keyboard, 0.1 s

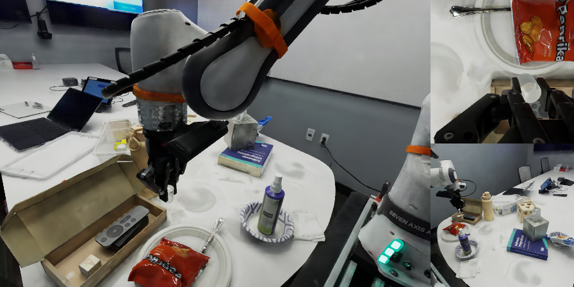R -84 318 375, 1 100 3, -51 3 -86, 25. Camera 489, 3 45 89, 100 -7 0

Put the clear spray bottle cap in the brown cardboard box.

> a25 f9 s7 j1 x25
